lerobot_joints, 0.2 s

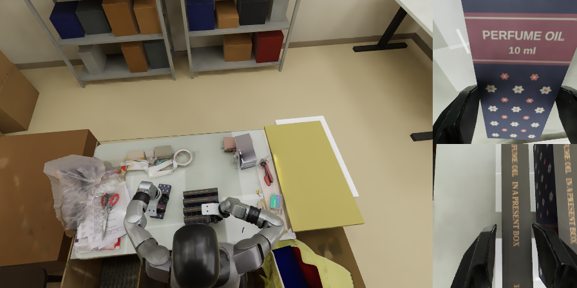R joints -43 -46 53 -21 23 48 40, 210 -21 51, -1 57 -82, 100 1 0, 31. L joints -74 47 -74 46 96 -64 4, 329 201 20, 16 -5 -99, 23 97 -1, 61. Camera -89 -46 1124, 54 -4 -84, -9 -100 -2
{"right_j1.pos": -43.4, "right_j2.pos": -45.7, "right_j3.pos": 52.9, "right_j4.pos": -21.1, "right_j5.pos": 22.6, "right_j6.pos": 47.6, "right_j7.pos": 40.0, "right_grip.pos": 38, "left_j1.pos": -73.5, "left_j2.pos": 46.8, "left_j3.pos": -73.7, "left_j4.pos": 46.1, "left_j5.pos": 95.7, "left_j6.pos": -64.0, "left_j7.pos": 4.1, "left_grip.pos": 74}

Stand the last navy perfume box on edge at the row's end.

{"right_j1.pos": -43.4, "right_j2.pos": -45.6, "right_j3.pos": 52.9, "right_j4.pos": -21.0, "right_j5.pos": 22.6, "right_j6.pos": 47.8, "right_j7.pos": 39.9, "right_grip.pos": 38, "left_j1.pos": -73.4, "left_j2.pos": 46.7, "left_j3.pos": -74.1, "left_j4.pos": 46.1, "left_j5.pos": 96.2, "left_j6.pos": -63.8, "left_j7.pos": 4.4, "left_grip.pos": 58}
